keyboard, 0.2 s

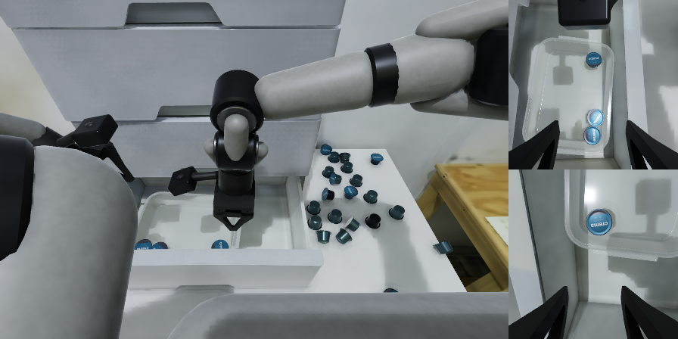R -39 414 274, -8 99 -7, 0 7 100, 44. L -227 333 274, 62 78 0, 1 -1 -100, 56. Base. Camera 589, 0 72 70, 100 0 0

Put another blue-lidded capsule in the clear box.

R> d27 r5 s7 z4 L> x1
